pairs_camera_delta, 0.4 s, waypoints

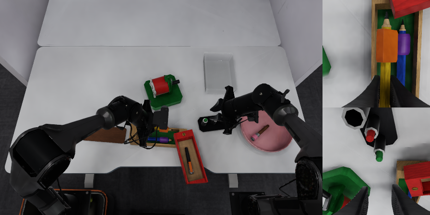R 189 24 799, -45 23 86, -13 94 -32, 26. L -34 75 831, 27 32 91, -8 95 -31, 10. Camera 876, 0 -41 -91

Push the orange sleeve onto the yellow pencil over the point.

R: position x=-1 y=+1 z=+1 rotation rx=+0.0 ry=+0.2 rz=-0.3 grip=+1 | L: position x=-1 y=+2 z=+9 rotation rx=-4.9 ry=+1.1 rz=-0.7 grip=-10
